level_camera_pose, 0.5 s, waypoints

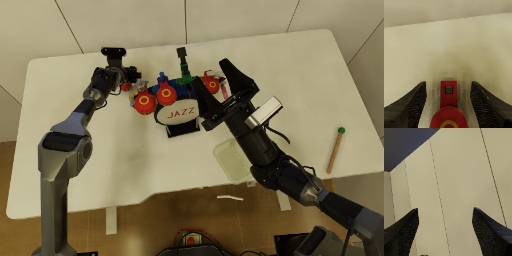R 36 436 318, -54 -50 68, 70 17 69, 70. L -244 829 613, 2 76 65, 100 0 -3, 56. Camera 868, 0 90 43, 100 1 0
R509609330446450568570517569070 L439707403502576565600500497056

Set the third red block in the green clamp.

L439711406502576564600500497056
